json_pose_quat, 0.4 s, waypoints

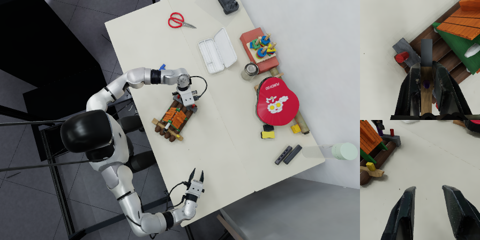R 293 -248 120, 59 72 -37, 78 -63 0, 30. L 367 71 91, -5 -49 -87, -100 9 0, 13. Camera 240 -160 1040, 7 17 -98, 93 -37 0
{"right": {"position": [0.293, -0.248, 0.120], "rotation": [0.241, -0.748, -0.355, -0.506], "gripper": 0.030}, "left": {"position": [0.367, 0.071, 0.091], "rotation": [0.189, 0.651, -0.715, 0.169], "gripper": 0.013}}

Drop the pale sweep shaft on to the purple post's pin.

{"right": {"rotation": [0.240, -0.748, -0.355, -0.507], "gripper": 0.031}, "left": {"position": [0.368, 0.071, 0.087], "rotation": [0.189, 0.649, -0.717, 0.170], "gripper": 0.000}}
